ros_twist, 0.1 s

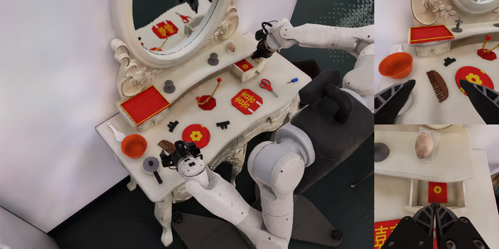R 476 -288 262, 44 -1 -90, -1 -100 0, 0. L 352 294 250, 77 -24 -59, -28 -96 2, 82. Camera -124 614 1357, 41 -33 -85, -63 -77 0

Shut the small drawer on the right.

right_twist: {linear: {x: -0.039, y: 0.020, z: -0.039}, angular: {x: -0.04, y: -0.23, z: 0.00}}
right_gripper: {position: 0.000}
left_twist: {linear: {x: 0.000, y: 0.000, z: 0.000}, angular: {x: 0.00, y: 0.00, z: 0.00}}
left_gripper: {position: 0.082}
